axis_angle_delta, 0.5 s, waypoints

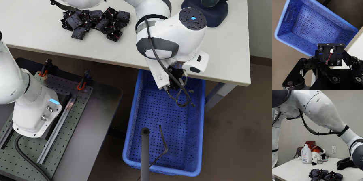R 214 -509 121, 0 0 -100, 79 61 0, 63. Camera -152 -481 831, 37 12 -92, 30 -95 0

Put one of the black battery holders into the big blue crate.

position: 0.0 0.1 0.1; rotation: 0.33 0.27 -0.91 0.2; gripper: 7.8
